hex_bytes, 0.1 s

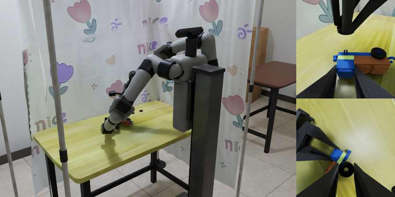R -187 749 1835, -38 92 -6, -17 0 99, 25. L -200 815 1797, 32 25 91, 94 1 -34, 30. Camera 848, 0 34 94, 100 0 0

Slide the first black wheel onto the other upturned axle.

7FD7FC82080680180CFFF800800800800800800FFF
